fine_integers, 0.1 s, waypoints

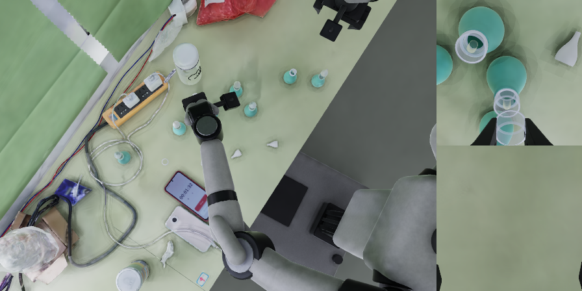R 293 -464 187, 0 0 -100, 100 -2 0, 89. L 500 -58 99, 0 0 -100, -75 66 0, 17. Camera 362 101 1157, 6 -11 -99, -89 -46 0
29319,-46396,18693,-22391,-22001,70,8916,50000,-5755,9931,13008,-28584,31,1742

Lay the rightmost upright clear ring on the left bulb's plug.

29293,-46397,18700,-22375,-21987,40,8916,50000,-5755,9731,12811,-28598,107,1024
